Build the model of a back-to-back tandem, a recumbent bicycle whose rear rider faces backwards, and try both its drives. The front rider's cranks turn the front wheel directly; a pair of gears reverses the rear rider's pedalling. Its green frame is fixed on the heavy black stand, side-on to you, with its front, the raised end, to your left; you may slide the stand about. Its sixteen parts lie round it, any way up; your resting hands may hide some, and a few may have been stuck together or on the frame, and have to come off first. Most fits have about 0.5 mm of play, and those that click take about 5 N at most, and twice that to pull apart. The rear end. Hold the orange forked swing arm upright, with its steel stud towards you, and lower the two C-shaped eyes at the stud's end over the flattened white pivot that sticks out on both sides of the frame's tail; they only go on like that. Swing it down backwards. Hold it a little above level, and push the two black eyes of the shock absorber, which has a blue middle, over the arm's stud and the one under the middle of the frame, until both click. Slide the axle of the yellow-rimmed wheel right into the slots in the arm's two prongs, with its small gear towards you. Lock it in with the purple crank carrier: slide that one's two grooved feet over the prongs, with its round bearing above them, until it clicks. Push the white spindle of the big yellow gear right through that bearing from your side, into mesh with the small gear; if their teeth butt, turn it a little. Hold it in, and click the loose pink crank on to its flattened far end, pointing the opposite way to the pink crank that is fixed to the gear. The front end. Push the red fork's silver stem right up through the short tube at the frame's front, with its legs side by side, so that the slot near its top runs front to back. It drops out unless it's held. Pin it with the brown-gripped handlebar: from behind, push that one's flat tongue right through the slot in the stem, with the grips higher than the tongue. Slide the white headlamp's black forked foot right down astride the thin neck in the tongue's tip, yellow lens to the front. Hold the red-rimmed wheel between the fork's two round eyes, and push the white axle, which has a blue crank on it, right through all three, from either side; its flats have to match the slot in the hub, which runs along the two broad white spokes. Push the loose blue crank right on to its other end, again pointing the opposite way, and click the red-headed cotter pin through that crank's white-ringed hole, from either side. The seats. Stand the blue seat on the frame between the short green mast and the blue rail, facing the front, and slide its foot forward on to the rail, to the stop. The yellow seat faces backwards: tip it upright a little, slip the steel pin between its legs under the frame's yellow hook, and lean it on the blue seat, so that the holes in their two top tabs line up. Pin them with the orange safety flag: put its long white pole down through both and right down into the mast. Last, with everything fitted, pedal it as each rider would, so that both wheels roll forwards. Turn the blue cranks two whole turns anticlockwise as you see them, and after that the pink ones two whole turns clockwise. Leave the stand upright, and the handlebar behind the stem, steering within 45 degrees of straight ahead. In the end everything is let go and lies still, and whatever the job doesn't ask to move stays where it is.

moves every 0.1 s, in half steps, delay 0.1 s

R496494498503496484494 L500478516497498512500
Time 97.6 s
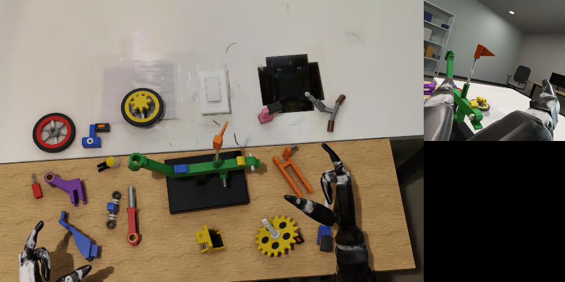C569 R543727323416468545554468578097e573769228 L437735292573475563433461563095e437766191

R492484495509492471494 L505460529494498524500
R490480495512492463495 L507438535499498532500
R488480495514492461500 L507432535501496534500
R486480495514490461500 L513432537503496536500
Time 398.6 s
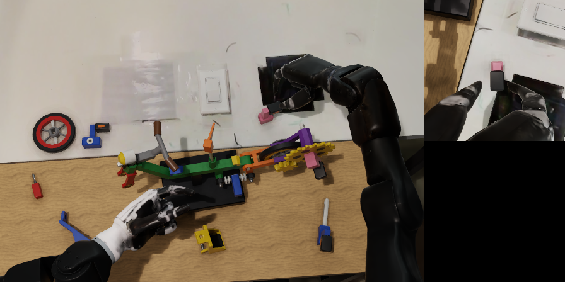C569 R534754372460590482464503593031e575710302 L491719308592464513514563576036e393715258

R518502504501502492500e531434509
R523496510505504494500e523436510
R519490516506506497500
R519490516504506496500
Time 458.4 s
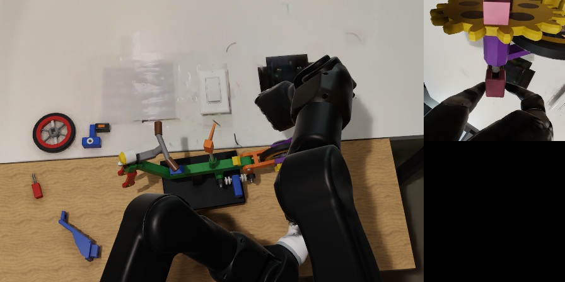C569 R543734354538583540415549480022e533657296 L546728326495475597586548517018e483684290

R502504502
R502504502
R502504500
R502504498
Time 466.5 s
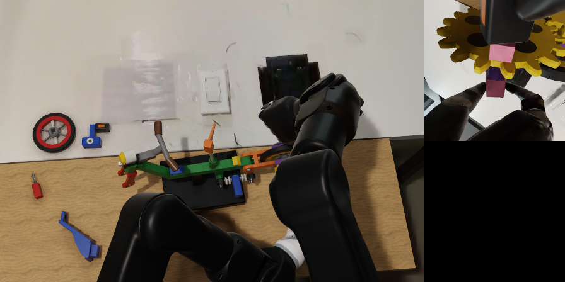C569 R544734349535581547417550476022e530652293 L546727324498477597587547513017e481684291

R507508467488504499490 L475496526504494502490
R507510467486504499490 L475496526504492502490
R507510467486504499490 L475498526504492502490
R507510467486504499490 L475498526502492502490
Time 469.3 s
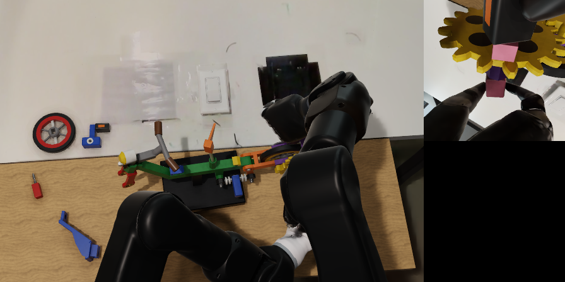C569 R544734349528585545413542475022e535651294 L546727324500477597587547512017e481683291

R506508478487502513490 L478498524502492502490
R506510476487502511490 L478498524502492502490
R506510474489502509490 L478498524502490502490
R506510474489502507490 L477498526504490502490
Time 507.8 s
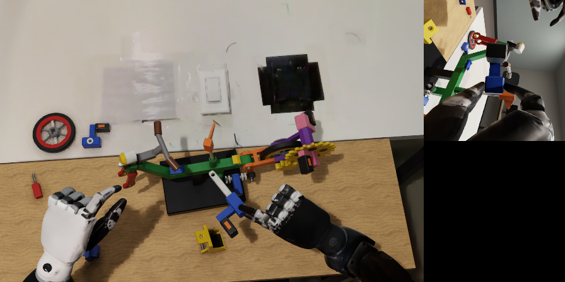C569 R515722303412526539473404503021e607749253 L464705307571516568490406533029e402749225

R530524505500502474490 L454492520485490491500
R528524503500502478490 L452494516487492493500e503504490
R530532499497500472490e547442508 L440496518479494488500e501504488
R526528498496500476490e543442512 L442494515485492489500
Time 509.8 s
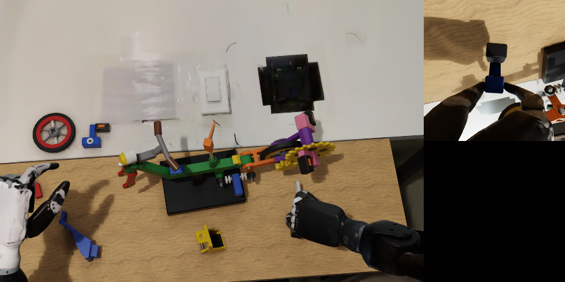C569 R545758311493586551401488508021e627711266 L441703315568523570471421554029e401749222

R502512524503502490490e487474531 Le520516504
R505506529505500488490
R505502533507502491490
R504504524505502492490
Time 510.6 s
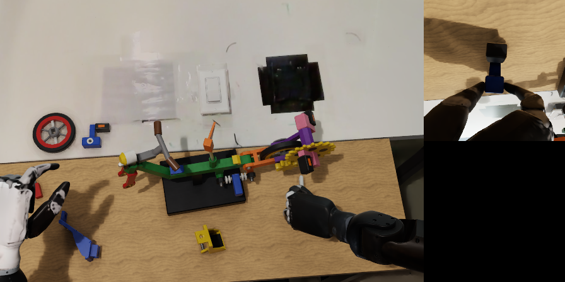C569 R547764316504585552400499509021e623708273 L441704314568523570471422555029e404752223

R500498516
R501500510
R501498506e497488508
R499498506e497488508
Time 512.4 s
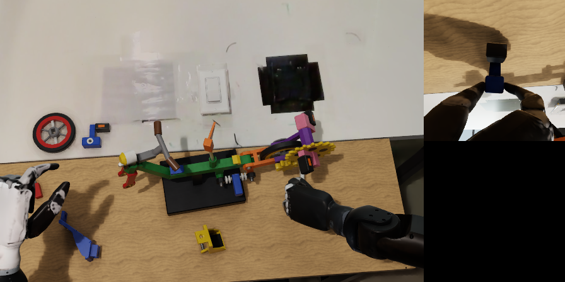C569 R547766320506583556400500510021e622708275 L441704314568523570471422555029e406753223

R499512494496500500529e497498506
R499506494498500500516
R498504496500500500505
hold
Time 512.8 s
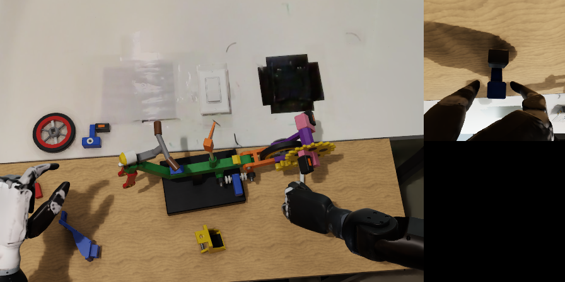C569 R548769319507584554401501510037e622708275 L441704314568523570471422555029e406753223

hold
R500502496
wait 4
R499482488
R498466478
R494452473
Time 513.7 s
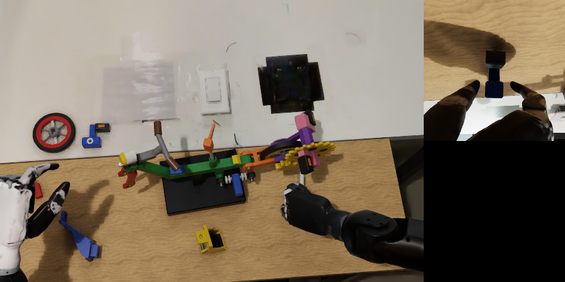C569 R547767316506584553400501509037e622707275 L441704314568523570471422555029e406753223

R498442482
R499438494
R500436502
R501458506
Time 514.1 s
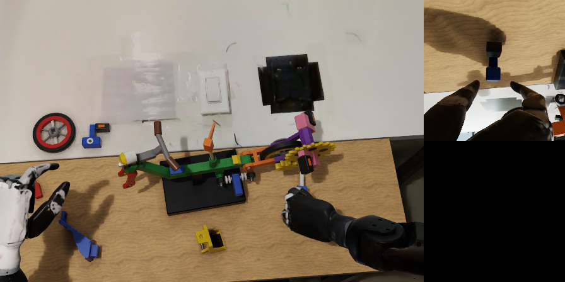C569 R546757313505585553401500510037e624702275 L441704314568523570471422555029e406753223

R501480506e502476504
R502496502e500486504
R500496502
R500494502
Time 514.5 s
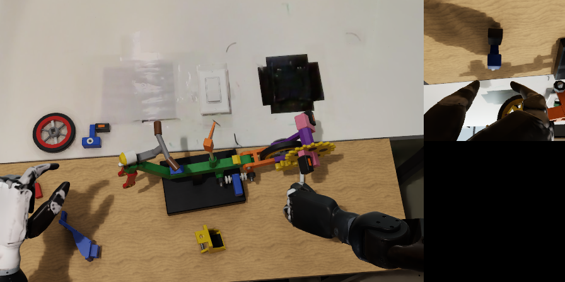C569 R546754314506584555401501510037e624699276 L441704314568523570471422555029e406753223

hold
hold
hold
hold
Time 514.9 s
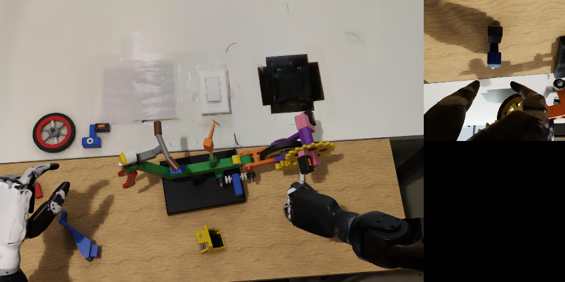C569 R546753314506583555401500510037e625698274 L441704314568523570471422555029e405752224

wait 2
R503490488499502514500 L490516521494500503508
R506480476497506530500 L480532544487498507508
R518482476495508530500 L473540556481496506512
R524488480496510524500 L473540554481496506510
R522484484498510522500 L473542554481496508506
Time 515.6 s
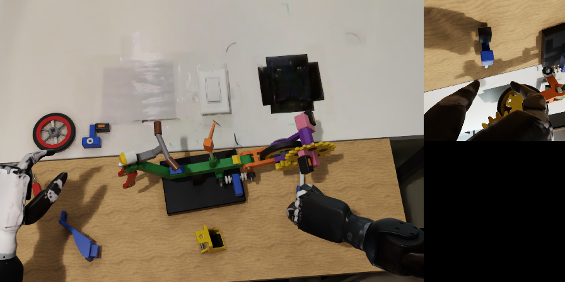C569 R547748311491584554403480514037e629697268 L435711324565533568471427562040e404751227

R517482486496510522500 L473548548479496506511e497490528
R515478491496510522500 L472550544477496506511e500492526
R514476495498510522500 L470550541478494504507
R514474497498510524500 L470552537476492504511
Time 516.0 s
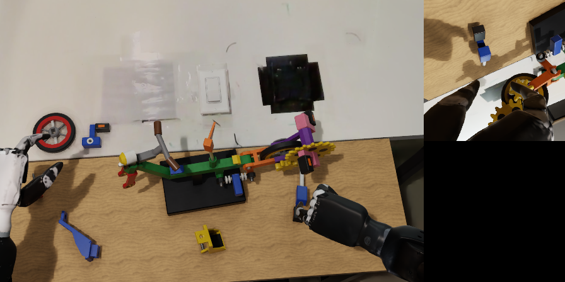C569 R548742310480582554409464520037e633695261 L429722333561546564472437572047e403748232

R514474499496512524500 L473558532474490504511
R514476501496512520500e513510467 L475552528478490504507
R512472503496512524500e513514467 L475552528478488504510
R510474501491512527500 L475556530473484506509e517504528
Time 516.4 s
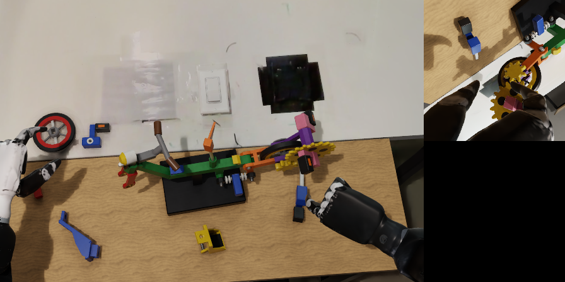C569 R549734311469577556419448526037e636695256 L425734338556558559468449580059e404747235

R512486501492510519500 L484542523479488506506e522510526
R514480505494512520500 L490536525482486502509
R513468511491514527500e508514475 L483544533475480506509
R515464513491516531500e509518473 L483548535471478507508
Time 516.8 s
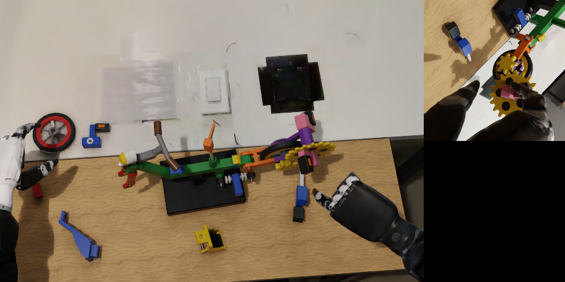C569 R551729312462575554429439535037e637695253 L419743342546569555461460583067e406748240

R513470507489516533500 L491544535473480508505e541504556
R517476508485514533500 L493538535473478506500e570516565
R517472508487512531500 L501536536474478500500
R519468512491514531500e504520474 L505530535474478500500
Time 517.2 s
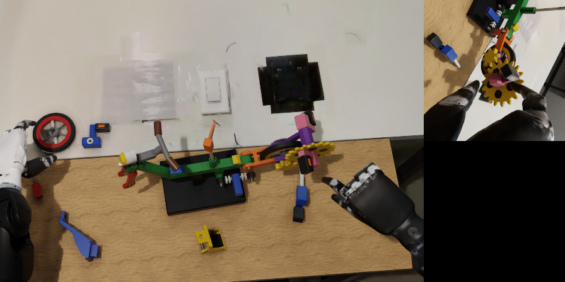C569 R553720314447567552452426547037e639697248 L415755349531584544448477582070e416748251

R519468512491514533500e504530474 L503528532472478501500e576494569
R519472508491512535500 L511528531474480500500
R519478508493510535500 L515528532474480500500
R521474512495510536500 L511532529471480505500
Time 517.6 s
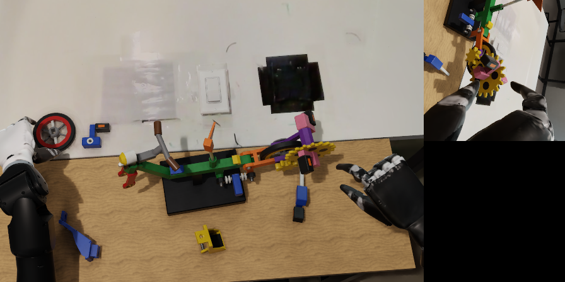C569 R556711316437555554476419554037e639700245 L412763353520593529435491575070e428746264

R523472516497512536500 L513534531472480503500
R520472518499510536500e493548485 L516518524486490501500
R520472520501510536500e489558489 L517500514
R518476522501508534500 L506494505e527498509
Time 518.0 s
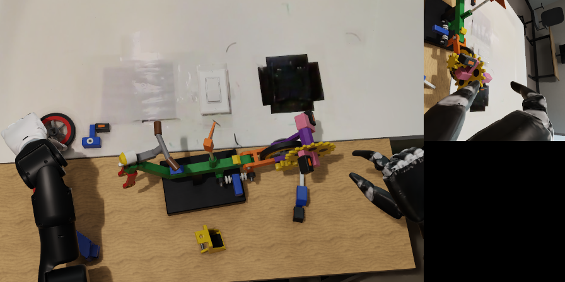C569 R560704320429538559500416555037e638706243 L415768357517597519429499571070e438742272

R514482521501506530500 Le531500509
R510482519502506524500 L508500503
R505492509501504514500 L508496505
R505492509501502512500 L498496502
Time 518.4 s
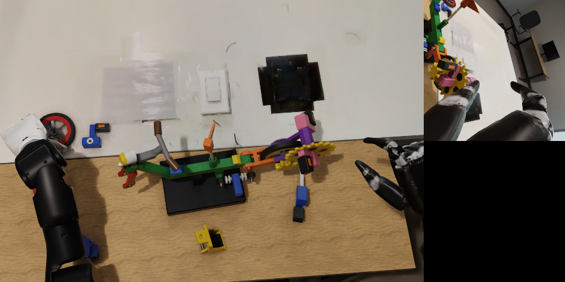C569 R562701323426527561515417554037e636713243 L414768356517597518429500570070e441742273

R507490513501502514500 L496498502e531496511
R507490515503504514500e486534503 Le537496512
R505490511503502512500e486534503 L512502501
R505490511501502512500 L504502498
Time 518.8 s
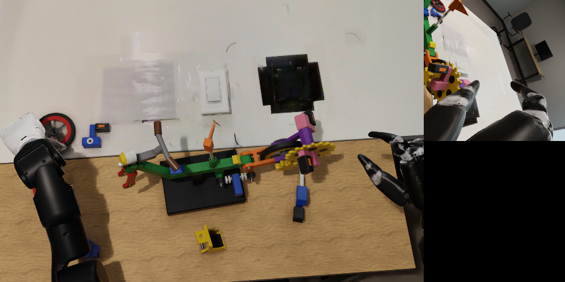C569 R564698325425519564524418553038e635717244 L414767357517597519428499570070e444742274

R503492510501502512500 L496502498
R503496508501502508500 L494504497e531494511
R501498506 Le531494511
R502498504 L512502503
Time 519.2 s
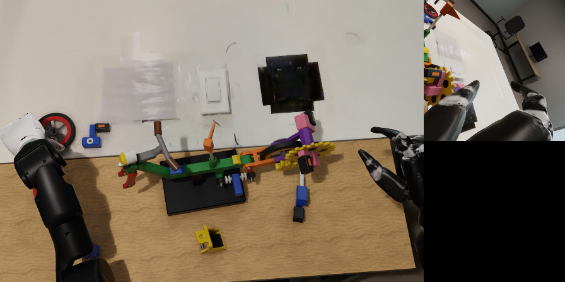C569 R564698326425516564528420553038e633721244 L413768356516597519428498569070e446742274

hold
L496500498
hold
hold
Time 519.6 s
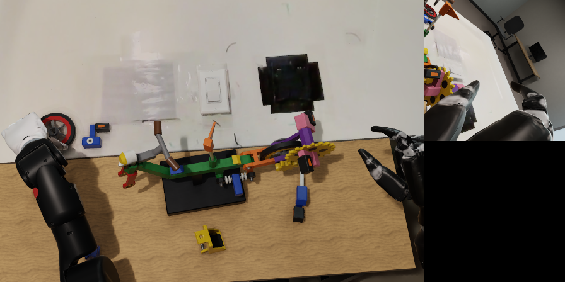C569 R564697327425515564528420552038e633721245 L414768357517597519428499570070e448741275

hold
hold
hold
hold
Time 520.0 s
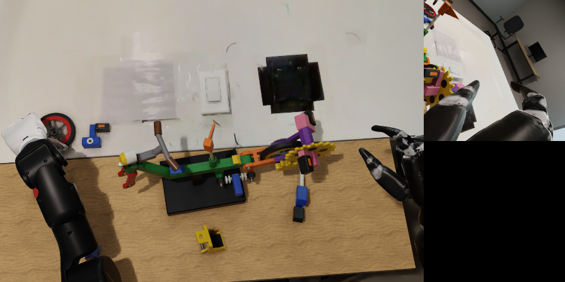C569 R564697327425515564529420552038e633721245 L414768356517597519428499570070e448741275

L504516502
L508528505498500500500
L510532501
L508528501
L504524502e518496506
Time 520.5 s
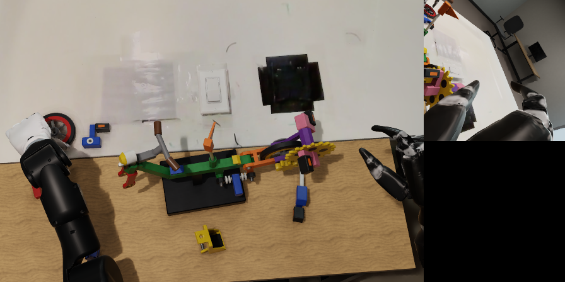C569 R564697327425515564529420552038e633721245 L415771358516597519429498570071e450741275

L502522500e520494506
L510516503
L508514503
L504516502
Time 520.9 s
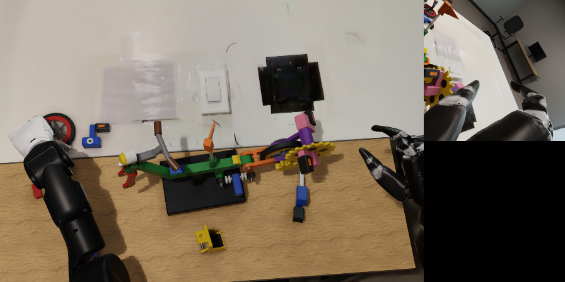C569 R564697327425515564529420552038e633721245 L415775358517597519428499570071e452741276

L504514500
L502510500498500498492
L498504504500500498492e509490509
L496502502500500498460e509490509
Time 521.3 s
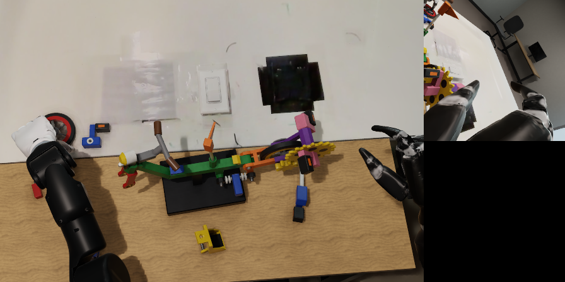C569 R564697327425515564529420552038e633721245 L415776358516597518429499570070e452741276

L504500502500500496460
L504502500498500498460
L502500500498500500460
L500500500500500500460
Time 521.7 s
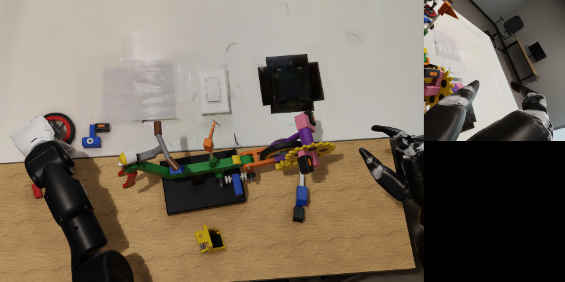C569 R564697327425515564529420552038e633722245 L415776359517597518428500570059e453740277

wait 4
R481512488493490511500 L500474500
R464524477488482523500 L500444500
R454528472485476527500 L496428500514508503490
R453530469485476529500 L494426499528516505490
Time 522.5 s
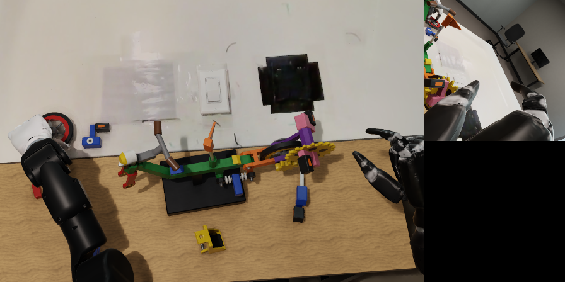C569 R561698325419510558532425557038e631724245 L415771358518596519429500570059e453740277

R455528468487476529500 L487442485529520507490
R457526468485476531500 L479462468527522509490
R459524468485478531496 L476468460527522509490
R459524468487478531500 L472470453527520511490
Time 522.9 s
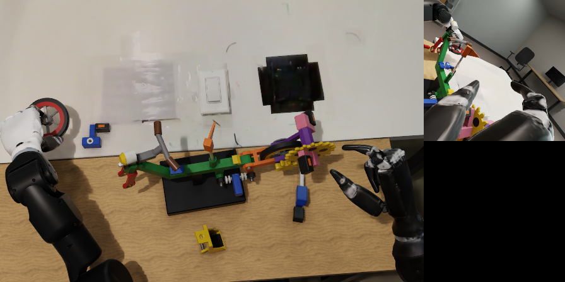C569 R551703318409496542535439570038e626734244 L416757356520590538445479581059e451746271

R459524466485476531500 L473470445525520512490e448552435
R459524466485478531500 L479470442525520514490e437552426
R459522466483478531500 L486474434522522518490
R455522466481478530500 L498476432520522518490
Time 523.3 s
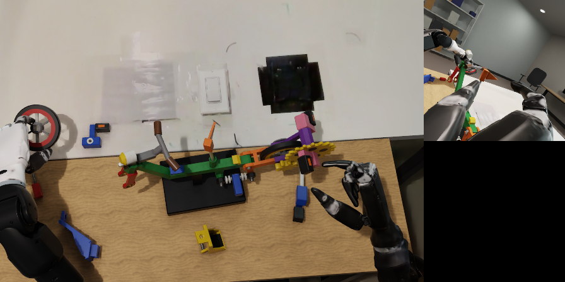C569 R544706312406479529535453581038e619742242 L414749346521583551460459582059e444755260

R453520467481478528500 L512472435521522516490
R451516467481478526500 L518468437523520514490e449532419
R464510477488486517500 L510480457515512509490e444522429
R462504480490486517500 L512488455511512513490
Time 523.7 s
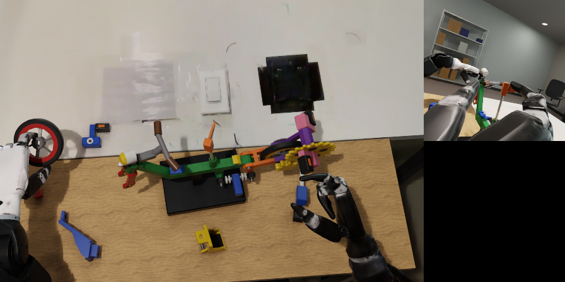C569 R536710308407468521531467589038e613748241 L418742337523576560474445579059e438760249

R454502480486482521500 L531478453517516512490
R456502482488484519500 L530474461517514510490
R453496488490484519500 L532478461515514507490e461508440
R447490491490482523500 L542470460519516510490e456508432
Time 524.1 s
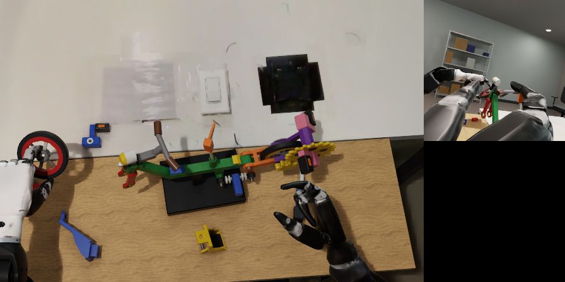C569 R528711305411458515525480595038e605754242 L425736329525569568487433573059e433763238

R451488491492484521500 L534478459515512513490
R450486497492484521500 L540478464517512510490
R446482501492484521500 L550468464523512508490e484506452
R452482500494486520500 L545472468522512506490e476500452
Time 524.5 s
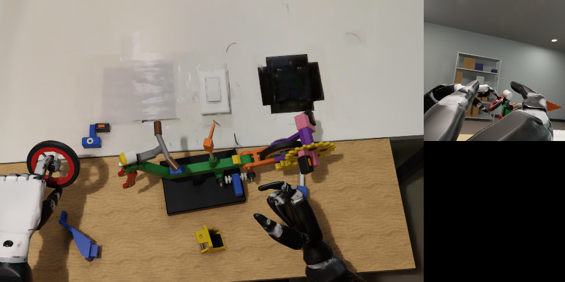C569 R520710305415448510519488598038e598758244 L431730323526562574496424565059e429764230

R472486497499492512500 L547478468519510510490
R488492497 L549472468523508510490
R496498498 L547472474522508506490e491500469
L550474477522508506490e487500471
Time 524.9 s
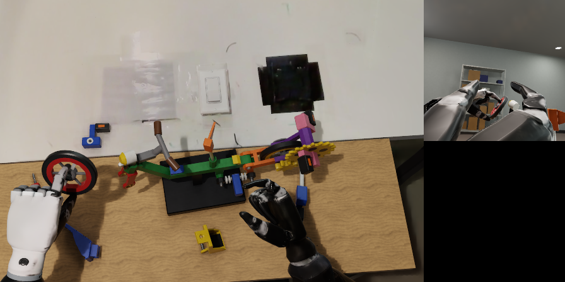C569 R515708305419442507515491598038e591760247 L440724317528551582505415552059e428765224

L555474475525508510490
L546476480522506506490
L552478483522506506490e503502486
L562472482528506507490e501502488
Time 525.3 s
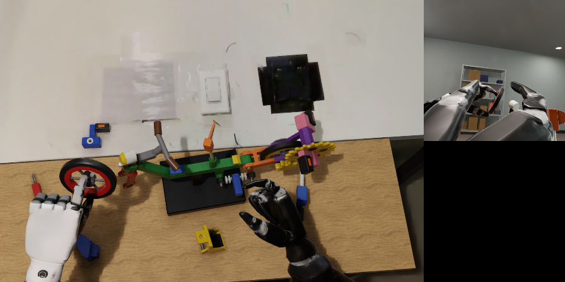C569 R515708305419442507515491599038e591760247 L449718313528539588512408537059e429766221

L556480483522506506490
L553484487520506506490
L563480488524504506490e518506506
L565480488522506506490e511502507
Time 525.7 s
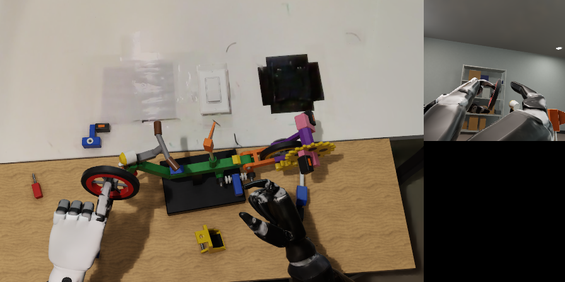C569 R515708305419442507514491599038e591760247 L462713310528524593519404519059e432767220

Re493506491 L569484490522508506490
Re493506491 L571484493521506508490
L577484493522506506490
L577486491520508506490e528504519
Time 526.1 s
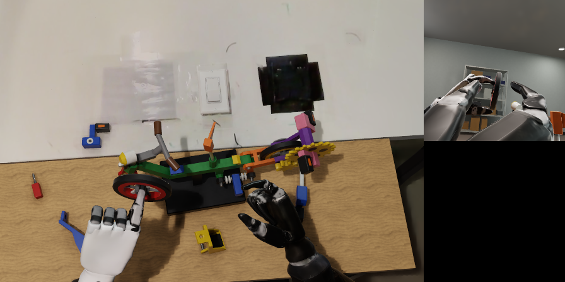C569 R514707304419441505513490599038e590761247 L473711309529513595526404505059e436768221

L571492493516508505490e518502518
L557494493514506505490
L547494494510506505490
L530494497506504503490
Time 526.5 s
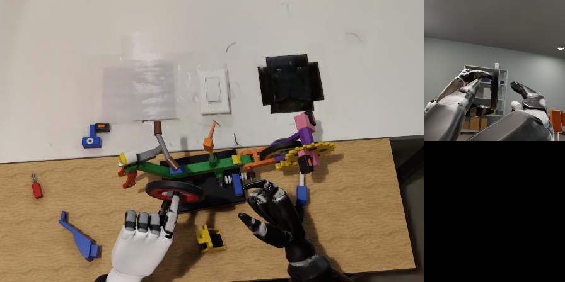C569 R514707304419442506514491599038e590761246 L487710307533505594531405494059e442769224

L524494496506504503490
L524496496506502503490
L522496496
L520496498504502500490
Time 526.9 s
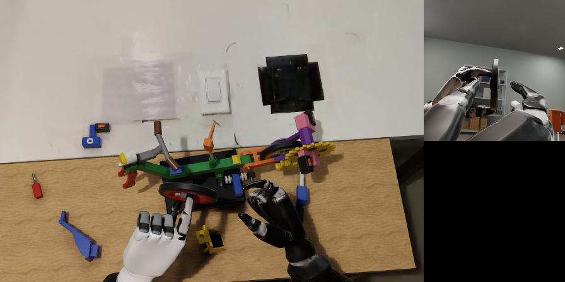C569 R514707304419442506514491599038e590761246 L491710307534503594532406491059e444769225

L516498498506502501490e499498508
L516498498e497498508
L516498498504504502490
L514498497
